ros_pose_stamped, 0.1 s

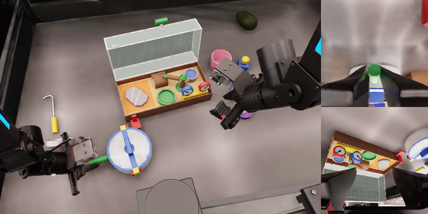R 275 -176 199, 41 37 -83, -57 82 8, 59. L 264 181 32, 9 -64 -76, 99 9 4, 17. Camera 32 38 713, 47 -11 -88, -24 -97 0
right_pose: {position: {x: 0.2754, y: -0.1760, z: 0.1993}, orientation: {x: -0.274, y: 0.918, z: 0.121, w: 0.261}}
right_gripper: {position: 0.0594}
left_pose: {position: {x: 0.2643, y: 0.1807, z: 0.0318}, orientation: {x: 0.637, y: 0.689, z: -0.219, w: 0.267}}
left_gripper: {position: 0.0170}

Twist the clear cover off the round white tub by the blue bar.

right_pose: {position: {x: 0.2759, y: -0.1491, z: 0.1919}, orientation: {x: -0.332, y: 0.895, z: 0.139, w: 0.262}}
right_gripper: {position: 0.0596}
left_pose: {position: {x: 0.2512, y: 0.1796, z: 0.0299}, orientation: {x: 0.633, y: 0.694, z: -0.236, w: 0.247}}
left_gripper: {position: 0.0000}
